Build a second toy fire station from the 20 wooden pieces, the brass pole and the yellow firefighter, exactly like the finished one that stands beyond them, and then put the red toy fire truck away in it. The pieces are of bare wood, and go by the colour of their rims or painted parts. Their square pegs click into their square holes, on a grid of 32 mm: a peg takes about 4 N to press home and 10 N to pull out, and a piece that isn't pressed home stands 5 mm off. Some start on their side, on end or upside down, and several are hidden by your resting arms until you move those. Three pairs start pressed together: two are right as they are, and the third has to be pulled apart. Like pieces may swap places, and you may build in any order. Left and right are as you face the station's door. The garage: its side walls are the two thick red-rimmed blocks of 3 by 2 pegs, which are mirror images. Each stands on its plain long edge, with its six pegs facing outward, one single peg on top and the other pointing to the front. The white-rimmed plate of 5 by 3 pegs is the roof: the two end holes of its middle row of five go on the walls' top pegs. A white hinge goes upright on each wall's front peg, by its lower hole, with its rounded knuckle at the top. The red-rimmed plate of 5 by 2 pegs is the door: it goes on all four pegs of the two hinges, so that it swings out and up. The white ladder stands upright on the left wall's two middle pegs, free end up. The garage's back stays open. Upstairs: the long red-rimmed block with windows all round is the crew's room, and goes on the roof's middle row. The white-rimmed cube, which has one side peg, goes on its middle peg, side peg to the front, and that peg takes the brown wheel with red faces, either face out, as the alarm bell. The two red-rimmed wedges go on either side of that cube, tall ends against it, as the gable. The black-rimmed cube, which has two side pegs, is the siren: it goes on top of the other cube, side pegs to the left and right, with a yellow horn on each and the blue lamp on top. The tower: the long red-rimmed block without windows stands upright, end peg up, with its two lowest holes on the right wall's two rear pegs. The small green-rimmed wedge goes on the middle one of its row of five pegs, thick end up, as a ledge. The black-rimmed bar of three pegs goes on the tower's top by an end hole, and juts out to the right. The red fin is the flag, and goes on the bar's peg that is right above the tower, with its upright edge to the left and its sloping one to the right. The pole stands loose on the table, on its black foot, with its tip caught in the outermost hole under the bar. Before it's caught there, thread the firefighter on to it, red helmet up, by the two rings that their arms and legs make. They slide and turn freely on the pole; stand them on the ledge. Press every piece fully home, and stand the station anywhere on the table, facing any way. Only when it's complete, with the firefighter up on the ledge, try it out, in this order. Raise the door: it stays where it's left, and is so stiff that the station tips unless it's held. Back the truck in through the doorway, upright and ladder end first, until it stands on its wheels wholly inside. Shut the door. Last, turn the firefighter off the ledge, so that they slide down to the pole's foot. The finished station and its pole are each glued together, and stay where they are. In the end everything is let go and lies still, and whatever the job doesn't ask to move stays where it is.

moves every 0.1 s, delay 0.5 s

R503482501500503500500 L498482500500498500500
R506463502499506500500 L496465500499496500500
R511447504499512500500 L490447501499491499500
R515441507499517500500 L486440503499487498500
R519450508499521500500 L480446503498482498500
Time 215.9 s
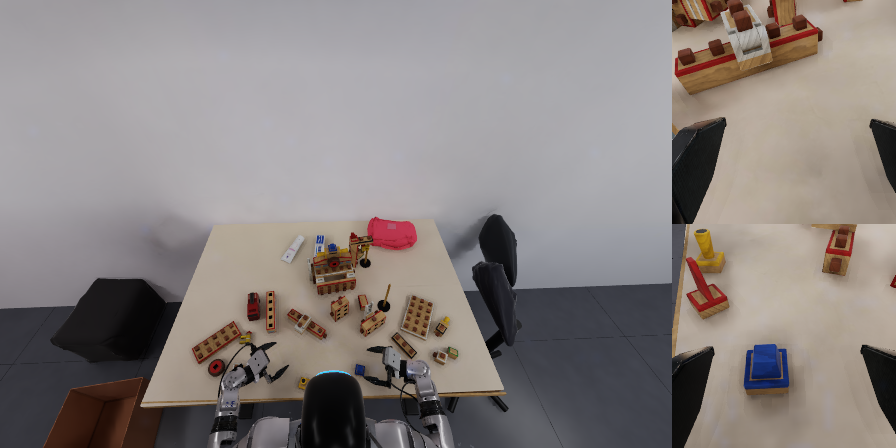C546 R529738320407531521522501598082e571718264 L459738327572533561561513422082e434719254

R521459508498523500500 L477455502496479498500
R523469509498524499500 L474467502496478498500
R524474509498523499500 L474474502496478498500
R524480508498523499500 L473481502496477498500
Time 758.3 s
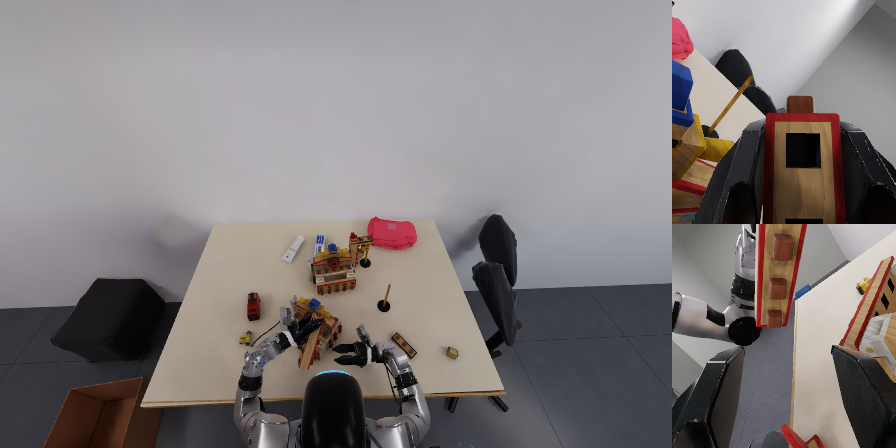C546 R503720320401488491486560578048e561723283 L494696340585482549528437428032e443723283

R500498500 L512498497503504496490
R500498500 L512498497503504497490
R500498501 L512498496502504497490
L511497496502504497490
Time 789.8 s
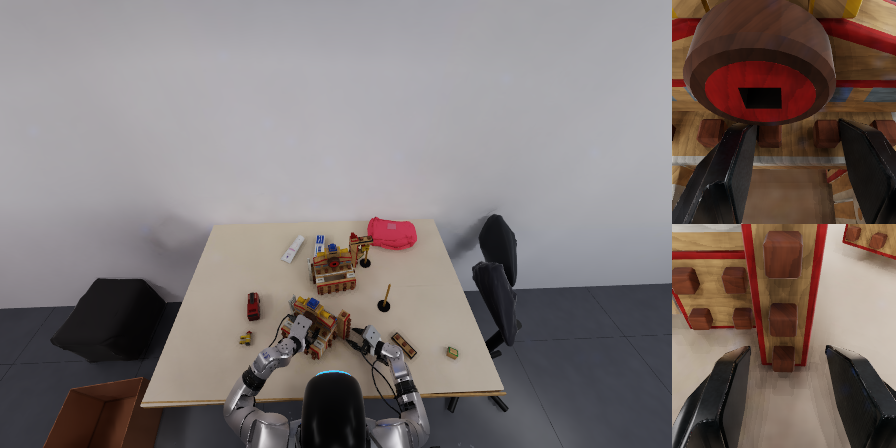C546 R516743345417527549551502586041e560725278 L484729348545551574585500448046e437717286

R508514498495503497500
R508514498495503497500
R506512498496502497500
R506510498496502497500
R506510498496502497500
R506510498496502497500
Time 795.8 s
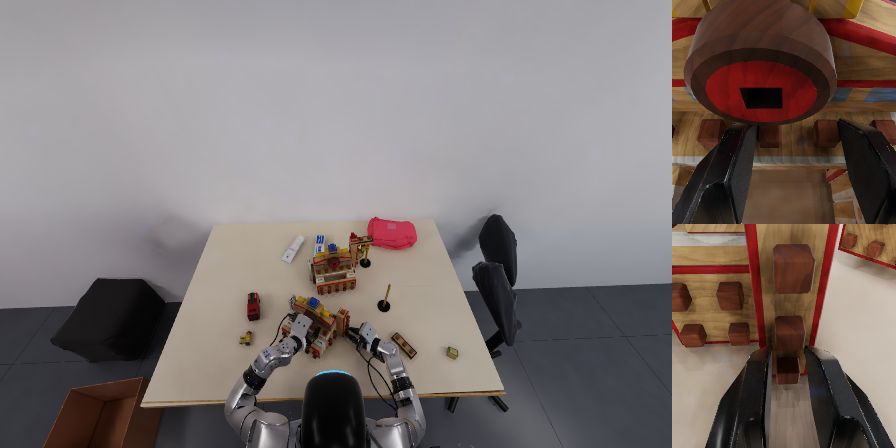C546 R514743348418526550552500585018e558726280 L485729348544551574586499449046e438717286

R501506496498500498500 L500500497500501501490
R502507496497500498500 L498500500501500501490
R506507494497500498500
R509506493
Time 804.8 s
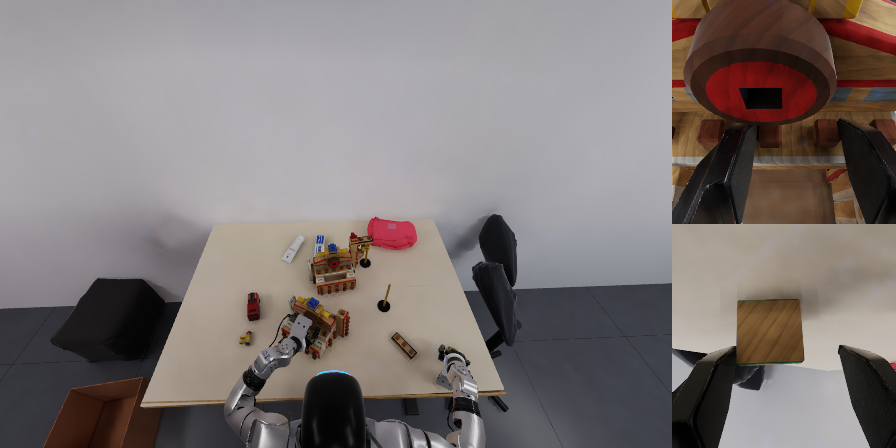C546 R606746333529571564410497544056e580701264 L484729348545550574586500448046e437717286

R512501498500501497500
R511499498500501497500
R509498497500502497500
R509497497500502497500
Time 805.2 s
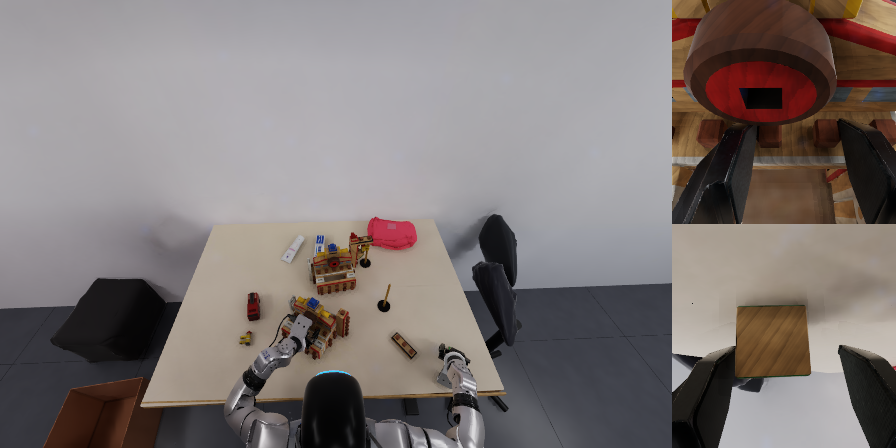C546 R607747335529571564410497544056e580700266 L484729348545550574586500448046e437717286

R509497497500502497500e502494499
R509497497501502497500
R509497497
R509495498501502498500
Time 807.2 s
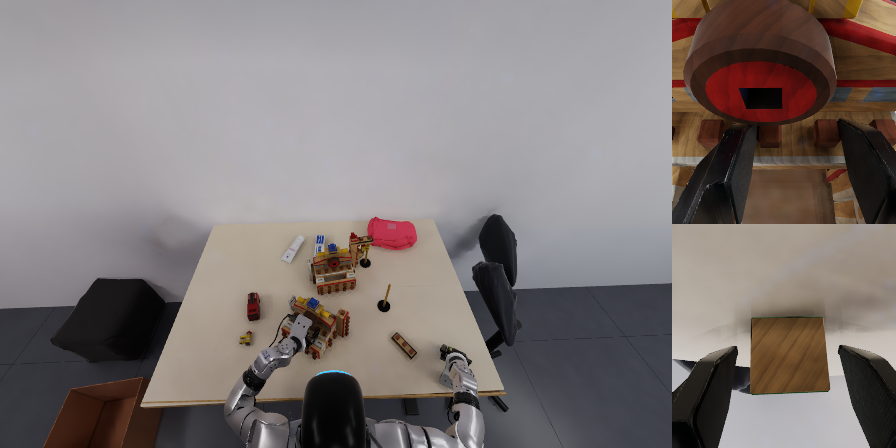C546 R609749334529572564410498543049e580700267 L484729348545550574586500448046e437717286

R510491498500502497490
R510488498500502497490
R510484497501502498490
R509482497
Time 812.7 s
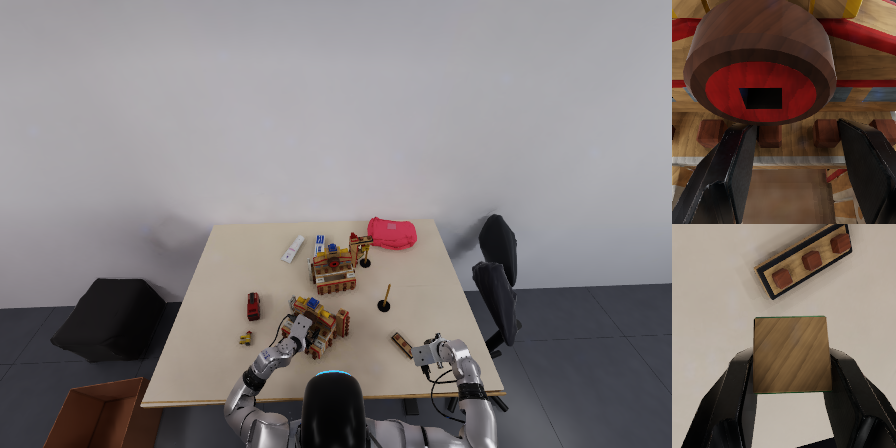C546 R577727327484593532479465591031e581682266 L484729348545550574586500448046e437717286

R467511505491518518490
R484516498490514511490
R484511503492513509490
R479508508494514510490
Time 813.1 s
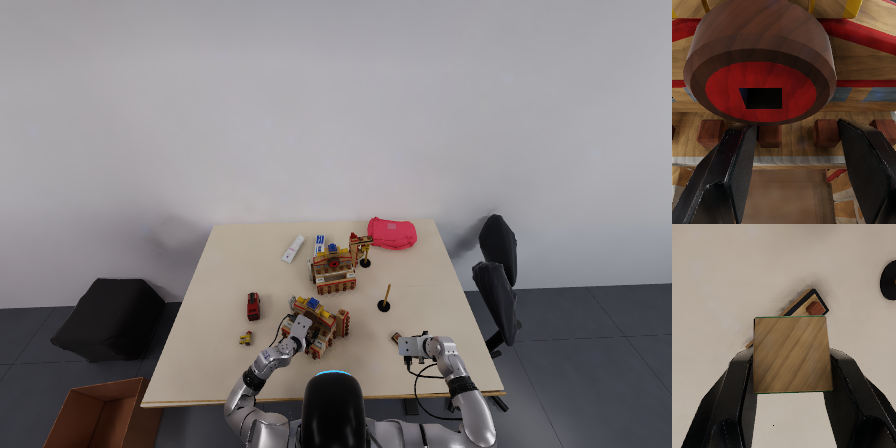C546 R562725329468590531502468595031e581680269 L484729348545550574586500448046e437717286

R479505509495512510490
R482509508493513509490
R478508512494514510490
R476508513495513510490
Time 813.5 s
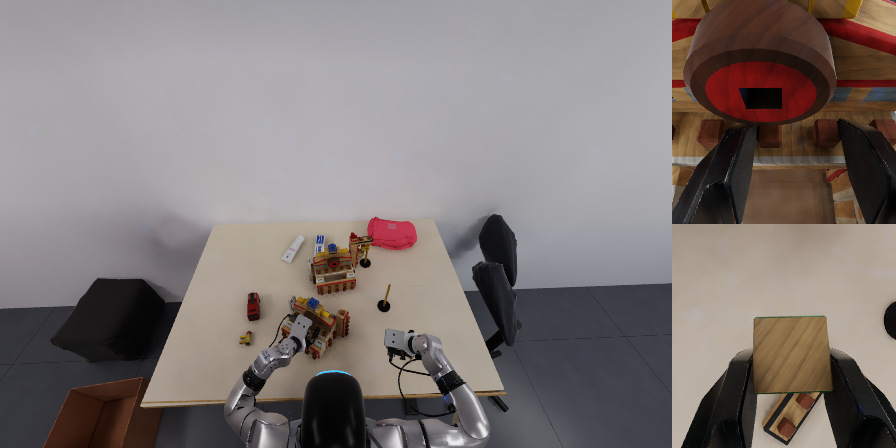C546 R549727331455584530521477595031e581686274 L484729348545550574586500448046e437717286

R478510514494512508490
R481510515495511507490
R484508516496511506490
R491508513496510504490
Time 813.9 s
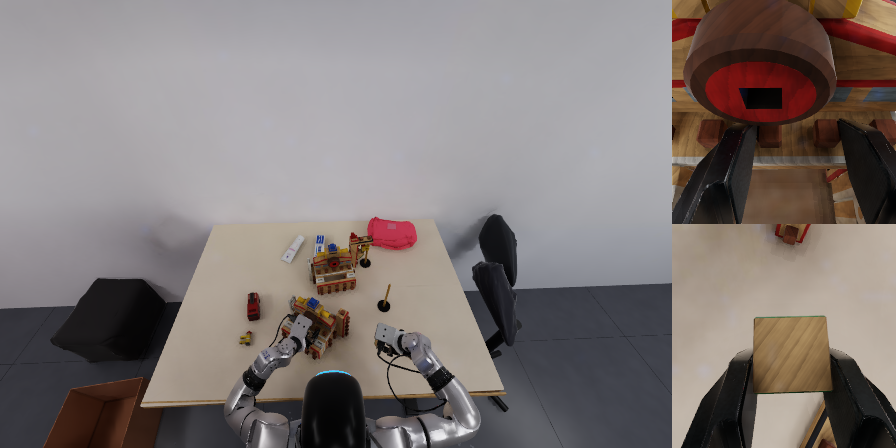C546 R538728334446578531533486593031e579693279 L484729348544550574586500448046e437717286

R497505510497507502490
R499505509498506501490
R498504509498505500490
R497503508499504501490
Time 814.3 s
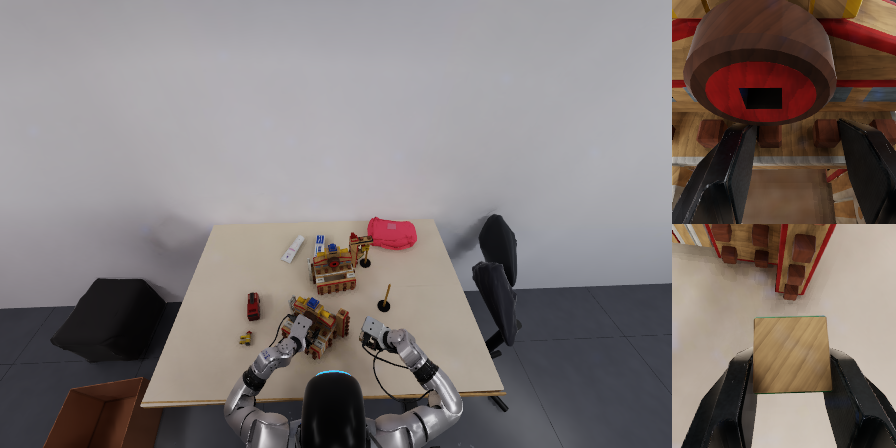C546 R528730338440573533542494591031e575700286 L484729348544550574586500448046e437717286

R500503508499504500490
R500503508499504500490
R500502508499504500490
R500503508499505500490
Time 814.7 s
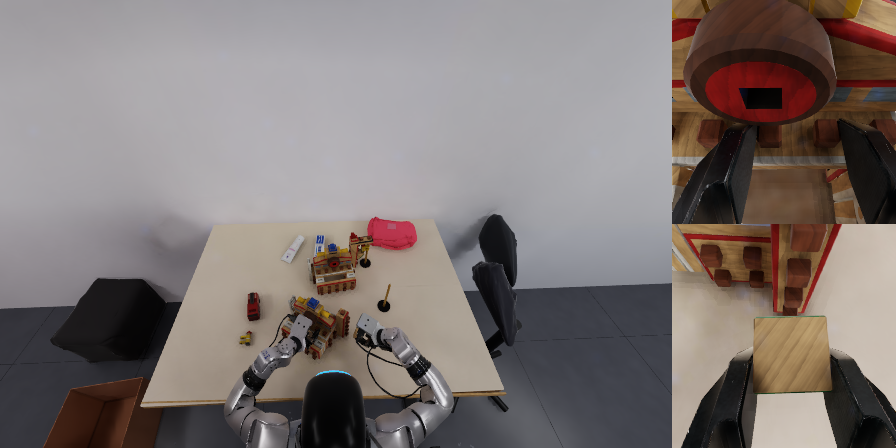C546 R523732341439571534547498588031e572704290 L484729348544550574586500448046e437717286

R502503507499504499490
R504502506499504499490
R506501505499504498490
R506501504500503499490
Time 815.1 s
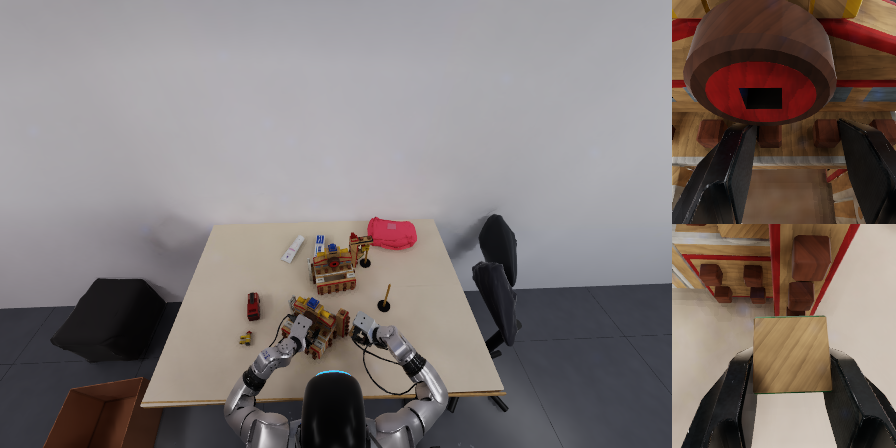C546 R519732343437570534548500588031e569705292 L484729348544550574586500448046e437717286

R507501504500503499490
R507501504500503499490
R507501504500503499490
R507502504500503499490
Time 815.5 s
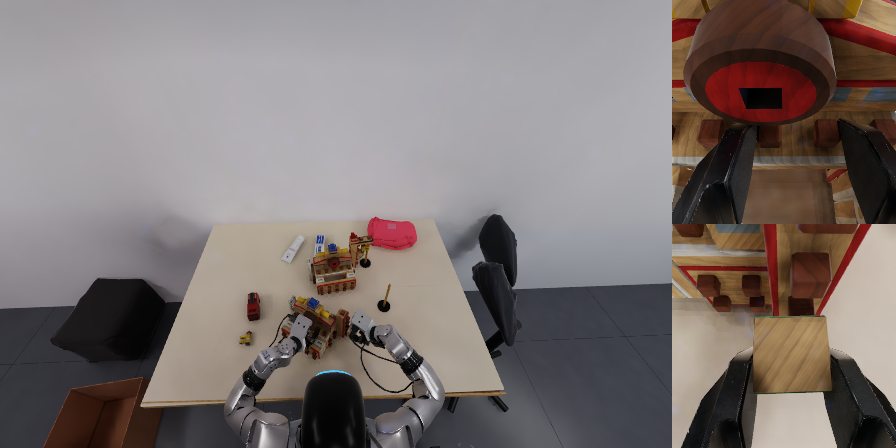C546 R518733344437570534549501587031e568706294 L484729348544550574586500448046e437717286

R507501504500503499490
R508502504500503498490
R508502503499503498490
R508502504500504498490
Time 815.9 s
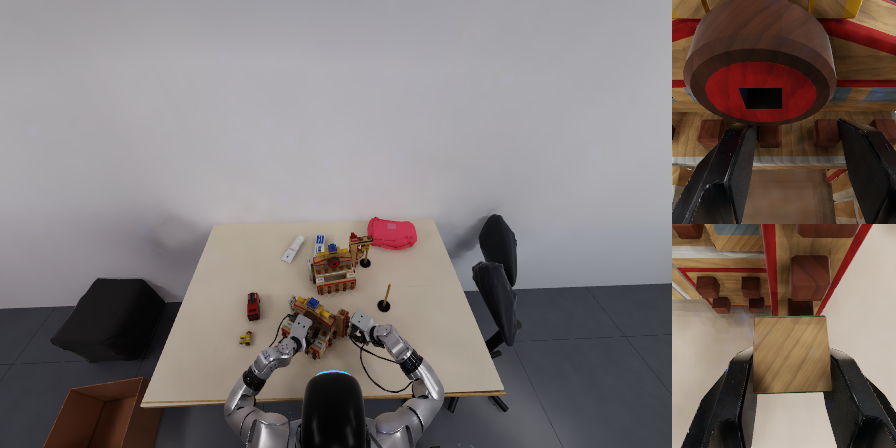C546 R517733344437570534549501587031e568706294 L484729348544550574586500448046e437717286

R508501504500504499490
R508501504500503499490
R507500504500503499490
R507500504500503499490
R507500504500503499490
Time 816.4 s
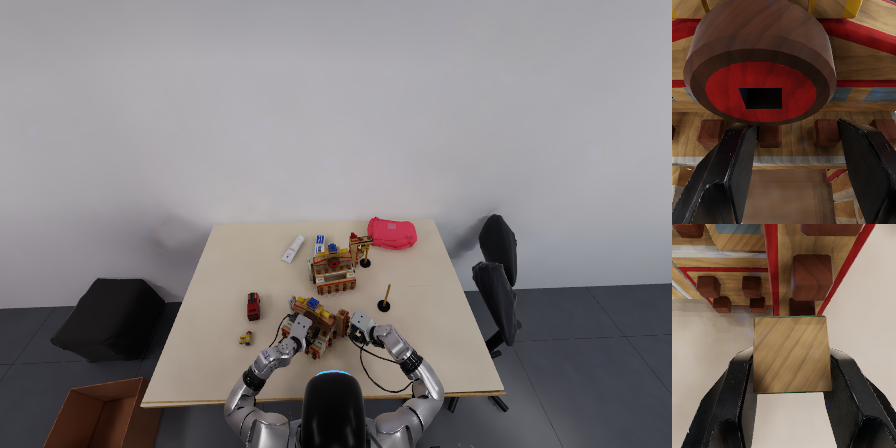C546 R517733344437570534549501587031e568706294 L484729348544550574586500448046e437717286

R507500504500503499490
R507501505500503499490
R506502506500503499490
R505502507501503499490
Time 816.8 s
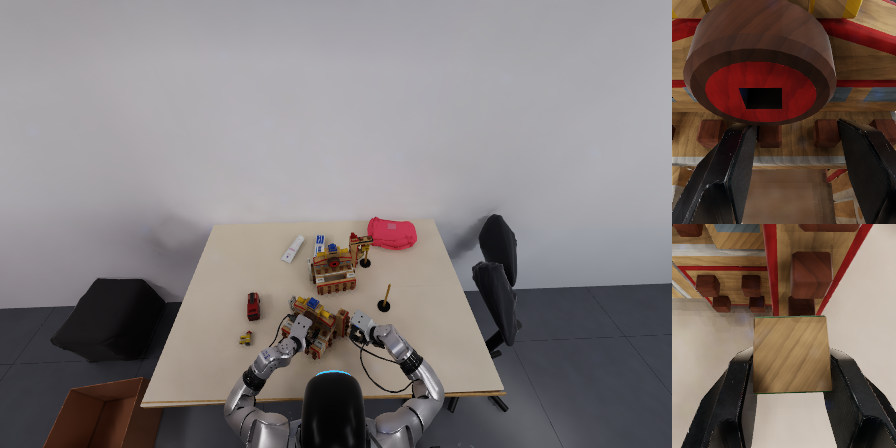C546 R517733344437570534549501587031e568706294 L484729348544550574586500448046e437717286

R504501506501503498490
R504500506501503498490
R505500505500503498490
R506500505
R506500504
R505500504
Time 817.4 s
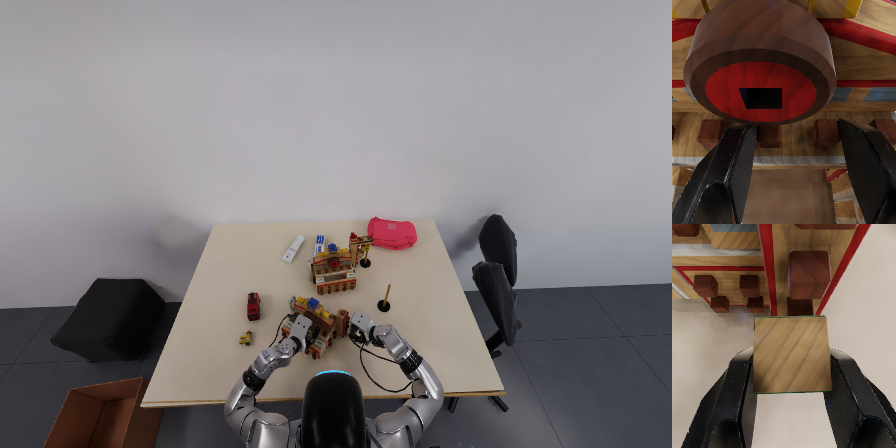C546 R517733344437570534549501587031e567706294 L484729348544550574586500448046e437717286

R505500504
R505500504
R505500504
R505500504
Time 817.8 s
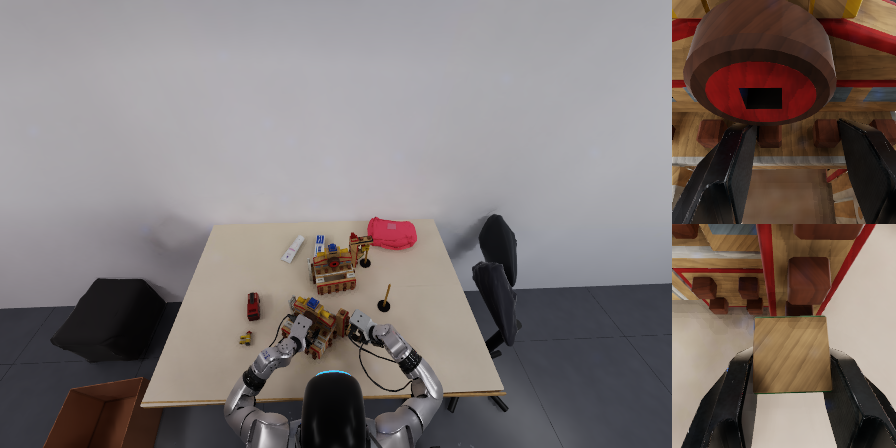C546 R517733344438571534549501587031e567706294 L484729348544550574586500448046e437717286

R505500504
R505500504
R505500504
R505500504
R504500503
R503500502
R502499501
R502500501
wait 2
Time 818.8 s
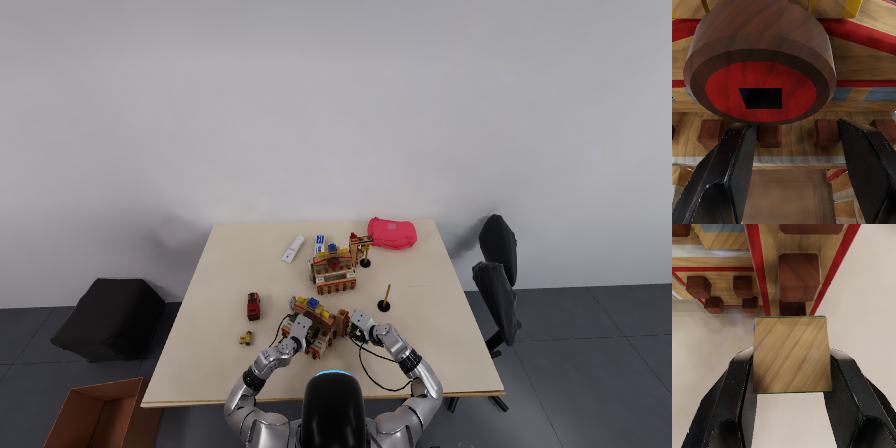C546 R518733345439571535550501587031e567706294 L484729348544550574586500448046e437717286

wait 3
R500500501
R498499502
R497499502501499501490
R496499501
R495499501
R494500501
R494499501
R494499500
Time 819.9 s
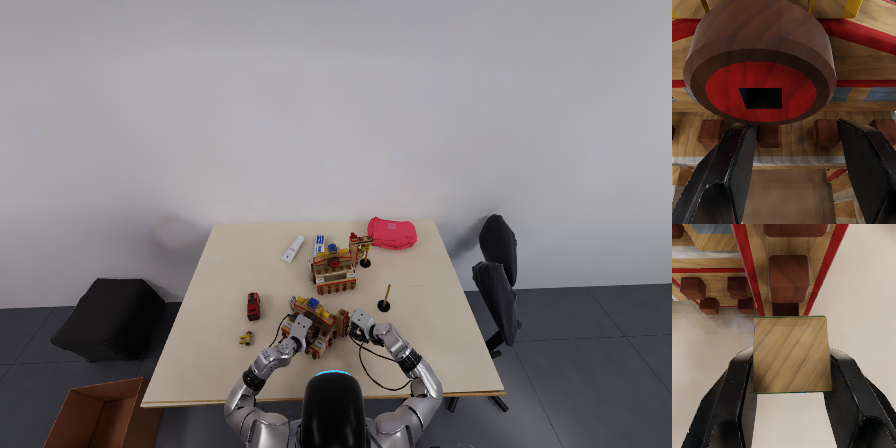C546 R518733346439571536551500586031e567706295 L484729348544550574586500448046e437717286

R494498500
R494498500
R494498500
R494498500
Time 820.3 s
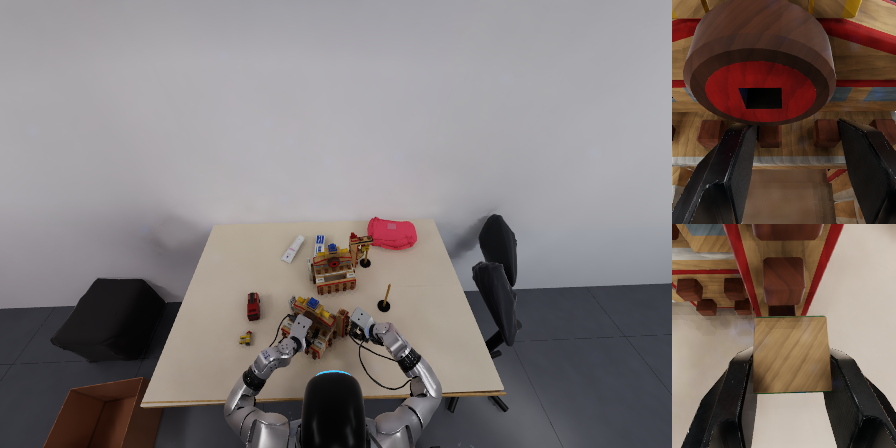C546 R518733346439571536551500586031e567706295 L484729348544551574586500449046e437717286

R494498500
R495498499
R495498499
R495498499
R495498500
R495498500
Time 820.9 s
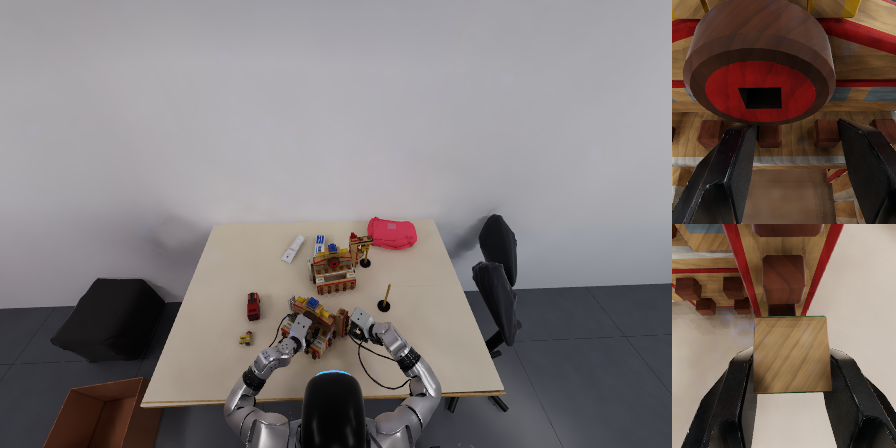C546 R518734346440571536551500586031e566706295 L484729348544551574586500449046e437717286

R495498499
R494497498
R493496498501497501490
R494497498501497501490
R494499498501498502490
R495499499501498502490
R495499500
R496498501
R497497502
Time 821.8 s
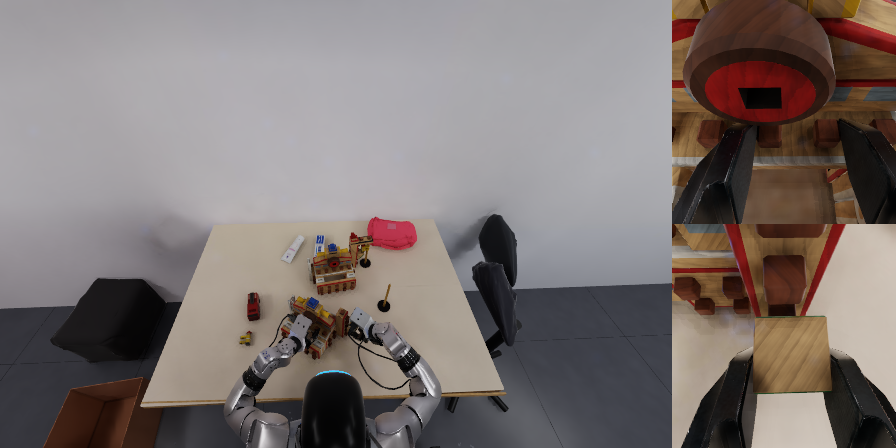C546 R518734346440571536552499586031e566706295 L484729348544551574586501449046e437717286

R496496501
R496495501
R495495500
R495495498
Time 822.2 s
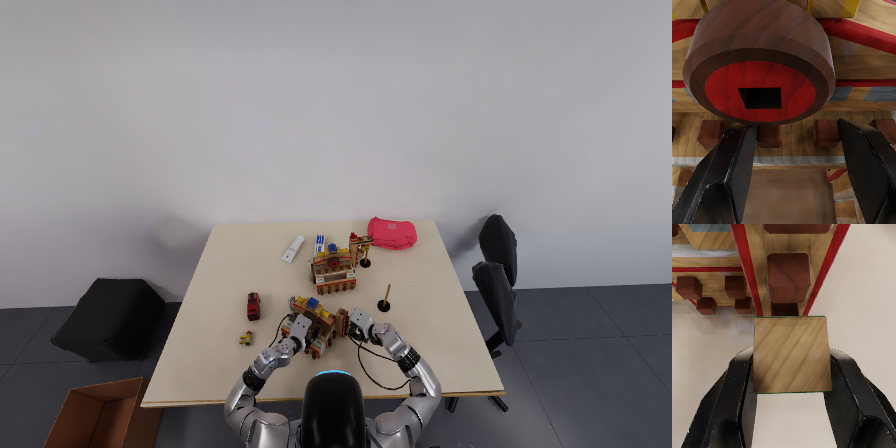C546 R517734346440571536551500586031e566706295 L484729348544551574586501449046e437717286

R495496499
R495497500
R495498501
R495497501
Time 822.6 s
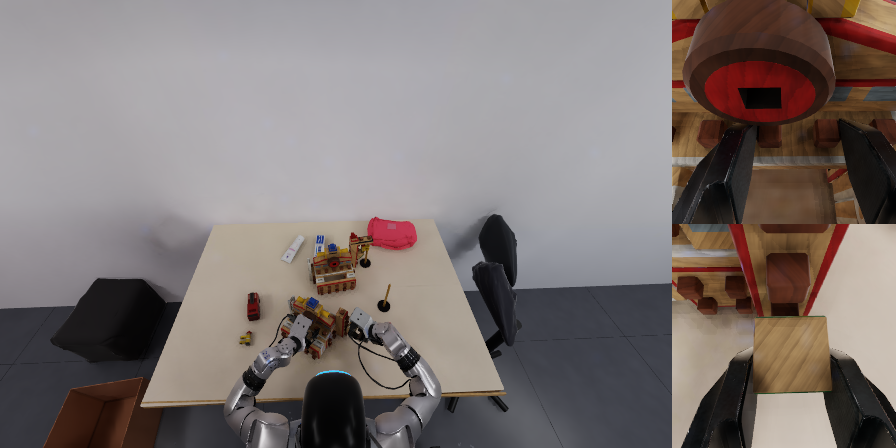C546 R517734346439571535551500586031e566706295 L484729348544551574586501449046e437717286

R495497500
R495497500
R495497500
R495497500
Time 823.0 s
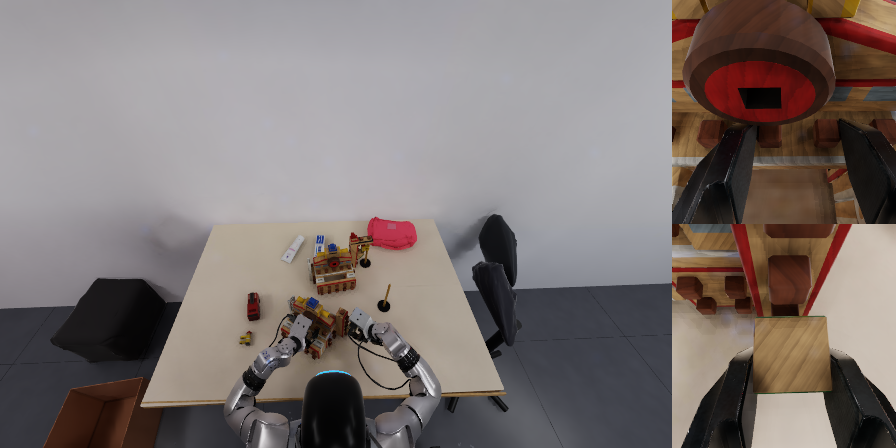C546 R517734346440571536551499586031e566706295 L484729348544551574586501449046e437717286

R495497500
R495497500
R495497500
R495497500
R495497500
R496497500
R496497500
R496498501
R496498503501497501490
R496497502
R496495501
R496495499
R495495498
R495496497
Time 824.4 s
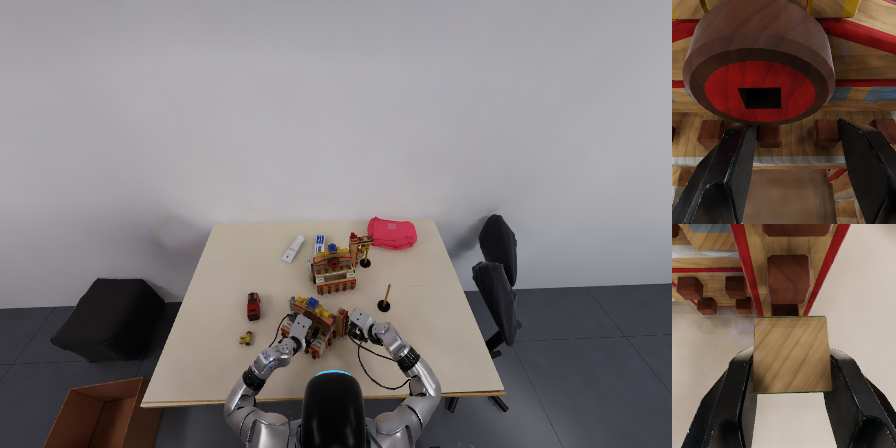C546 R517734346440571536551500586031e566706295 L484729348544551574586501449046e437717286

R495498497
R498501499
R499502500
R500501501
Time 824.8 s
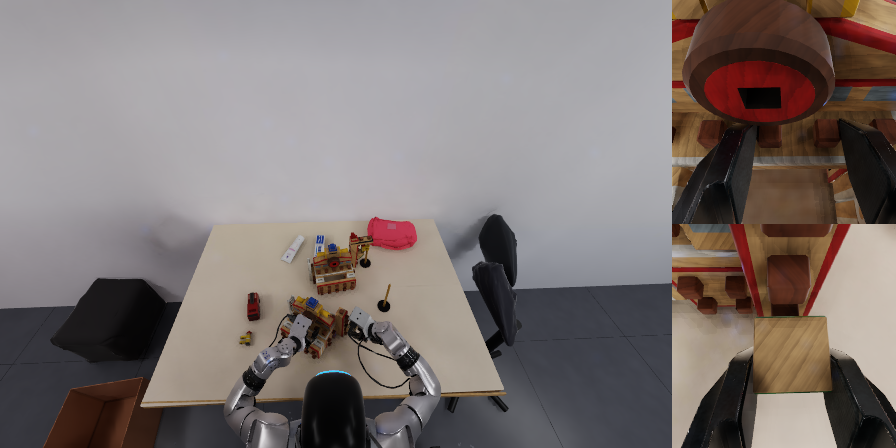C546 R517734347440572535550500587031e566706296 L484729348543551575586501449046e437717286

R501500502
R500500501
R500499500
hold
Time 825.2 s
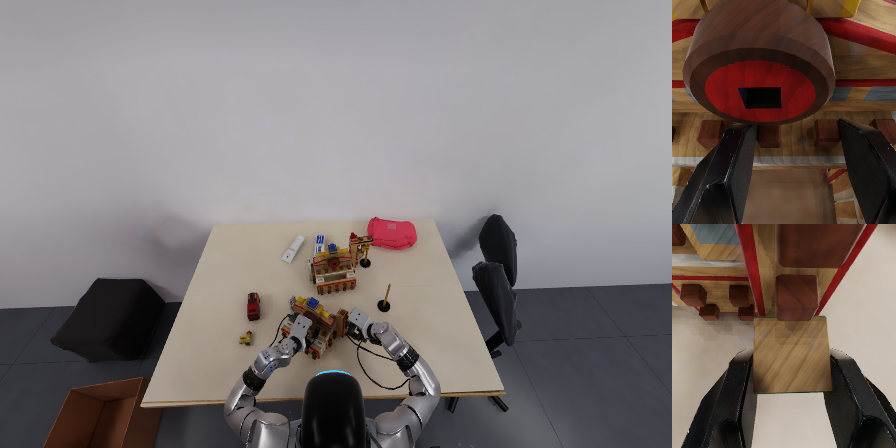C546 R516733346439571536549499587031e566706296 L484729348544550574586501448046e437717286

hold
hold
hold
R497497500 L503501497499501500490
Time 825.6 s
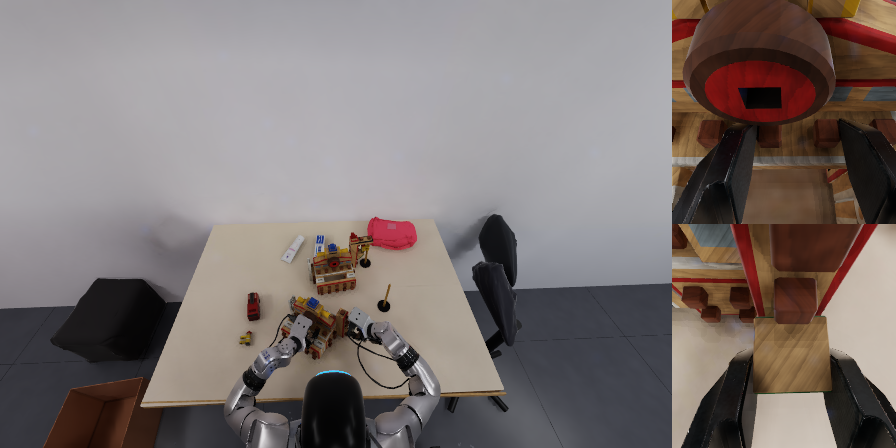C546 R516733346438570535549500587031e566706296 L484729348544550574586501448046e437717286

R494496501500500502490 L506502495498503499490
R492495502501499503490 L509504492497505498490
R489494502502498504490 L512505490496506497490
R488492502502497504490 L515506487495507496490
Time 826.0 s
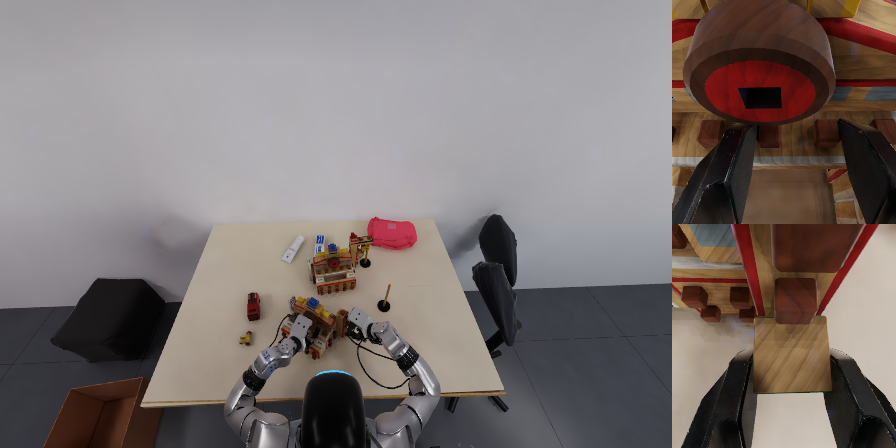C546 R516733346438570535549500587031e566706296 L484729348544550574586501448046e437717286

R487491502502497504490 L517507485494509496490
R488492501502497504490 L516507485494508496490
R488492501503497504490 L516507486494508497490
R491494501503498503490 L512505489496507497490
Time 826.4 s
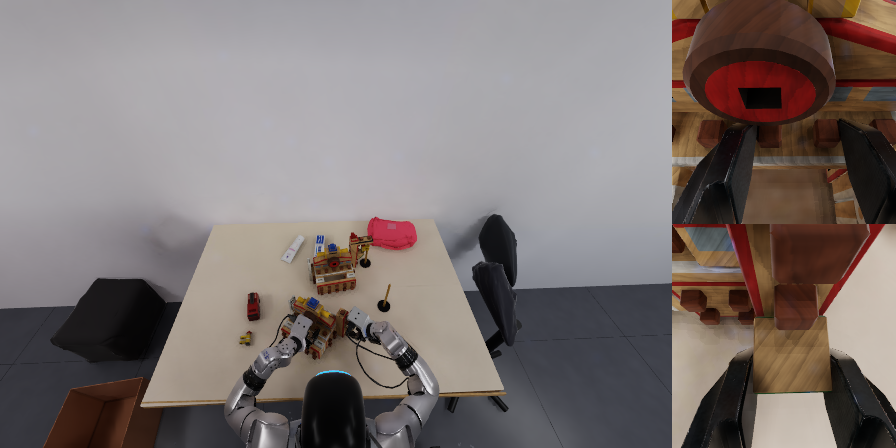C546 R515733347439571535550500587031e565706297 L484729348544551574586500449046e438717286

R494495500502498502490 L509504491497505498490
R495496500501498502490 L507503493498504499490
R497497500501499501490 L505502495498503499490
R497498500 L504502496499503499490
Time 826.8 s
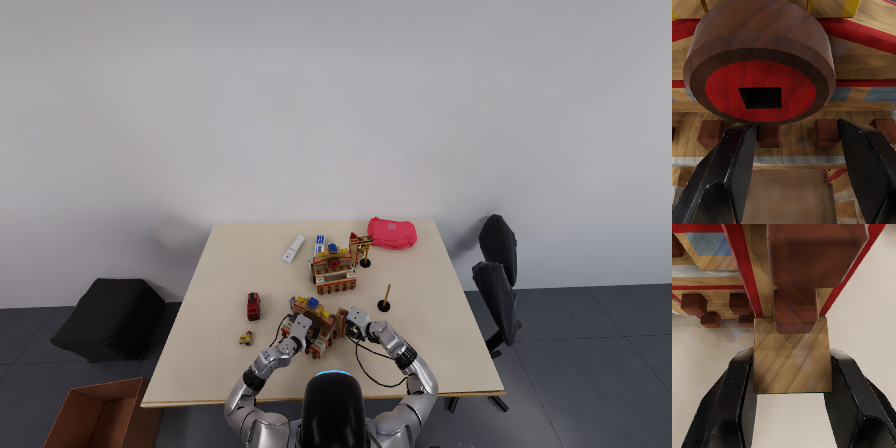C546 R515733347439571535550501587031e565706297 L484729348544551574586500449046e437717286

R499499499500500501490 L502501498499502500490
R501500499 L500500500500501500490
R502500499500500500490 L500500500500500500490
hold
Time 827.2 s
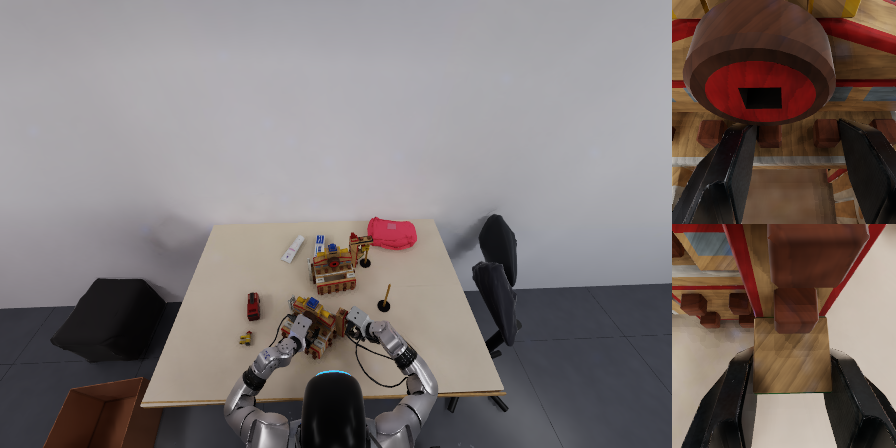C546 R515733347439571535550500587031e565706297 L484729348544551574586500449046e437717286

hold
hold
hold
hold
hold
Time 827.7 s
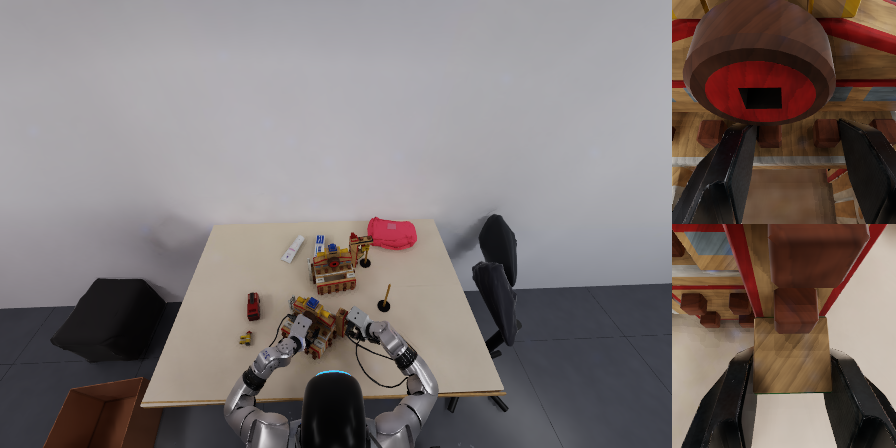C546 R515733347438570535550500587031e565706297 L484729348544551574586500449046e437717286

R500500500500500500532 L499500500501500501522
R500500500500500500532 L499500500501500501522
R501501500499501500526 L498500501501500501519
R502503499498501499507 L496501502
R502503499 L497501502
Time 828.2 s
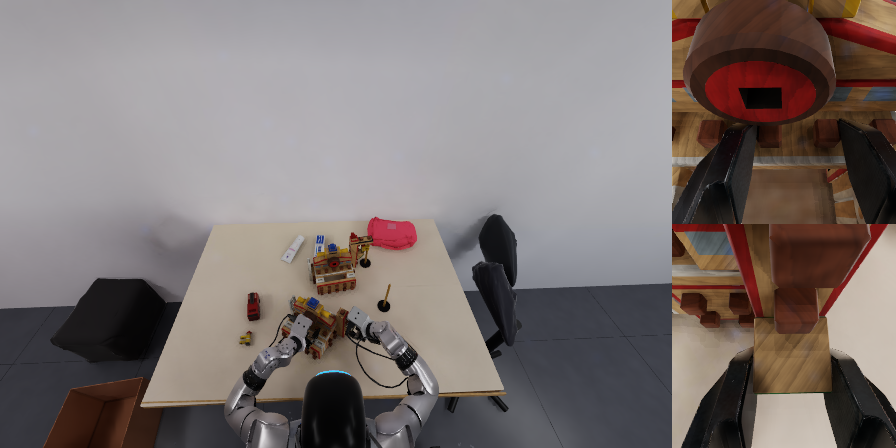C546 R515733347439571535550500587031e565706297 L484729348544551574586500449046e438717286

R502504499 L497502502
R502504499 L497501502
R505501497 L495499498
R508497495 L493498495
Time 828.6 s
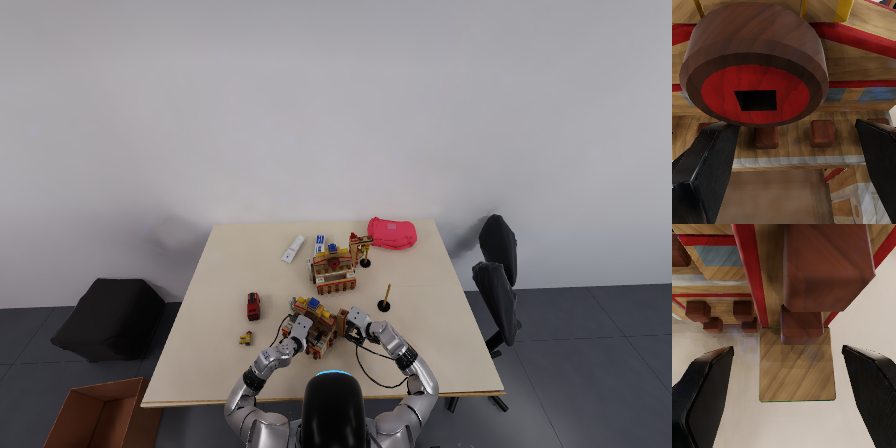C546 R515732347438569536549500587060e565706297 L485729347546550573585500447066e438717286

R512493493 L490495491
R513492492 L487495492500497502500
R511495492 L488496493500497502500
R509496493 L490497495499497502500
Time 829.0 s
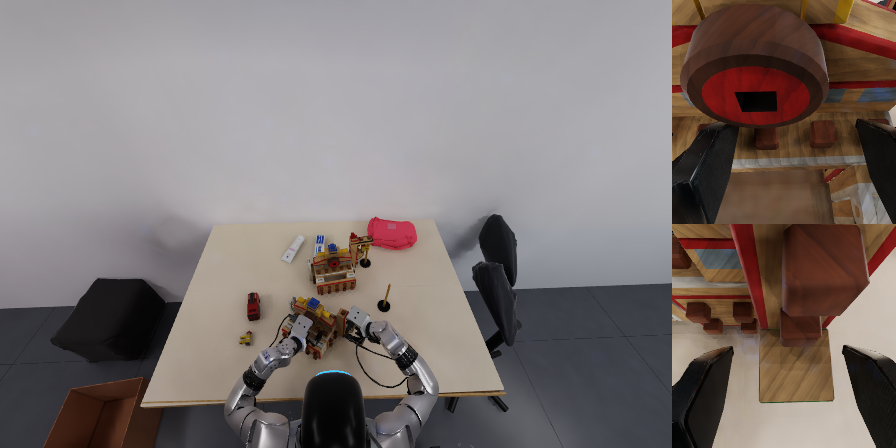C546 R515732347438570536549499587061e565706297 L485729347546550573585500447066e437717286

R508498494 L490499496499498503500
R508498495 L490500496499498503500
R508499495 L489500496500498502500
R508498495 L490500496499497502500
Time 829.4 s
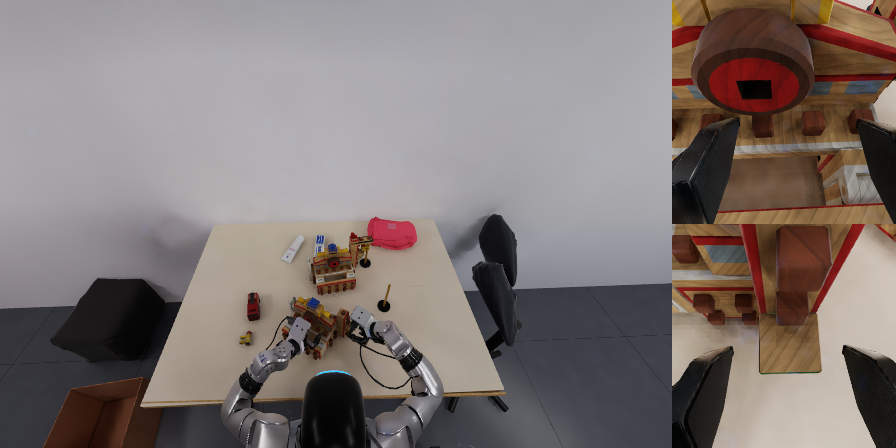C546 R517729346438570536550499587061e567704296 L485726345547549573584499446067e436717284

R509498495 L490499496500497502500
R507500496 L492500498499498502500
R505503498 L491502500500497503500
R504504498 L492503501499497503500
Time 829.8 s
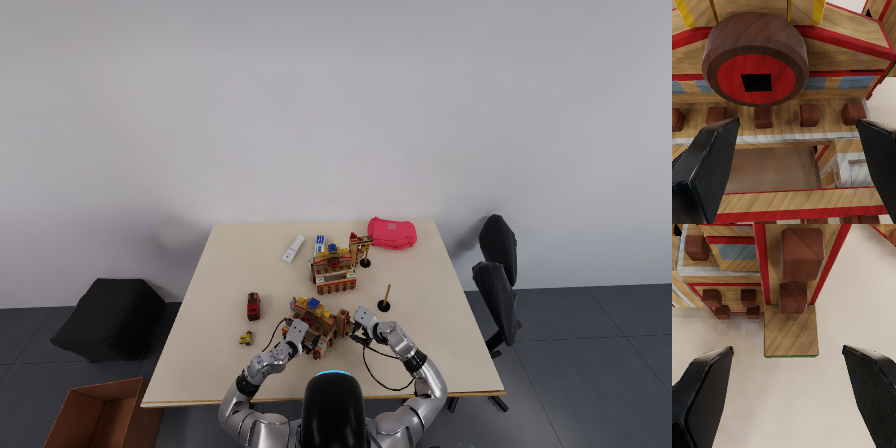C546 R520726344438569536549499587061e569702294 L483725342547549573584499446067e435716283

R504505499 L493503502499497503500
R504505499 L493504501499498503500
R504505499 L493504502499498503500
R504505499 L493504502499497503500
